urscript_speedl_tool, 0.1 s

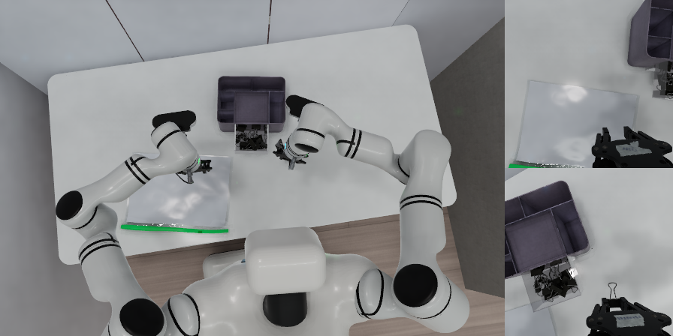R 96 1063 217, -6 100 4, 94 7 -32, 24. L -151 1059 180, 0 100 0, 99 0 14, 30. Camera 1183, 0 98 17, 100 0 0

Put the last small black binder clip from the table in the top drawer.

speedl(in_tool([0.030, -0.214, -0.029, 0.14, 0.03, 0.73]), a=5) # right
rq_move(203) # right
speedl(in_tool([0.000, 0.000, 0.000, 0.00, 0.00, 0.00]), a=5) # left
rq_move(132) # left
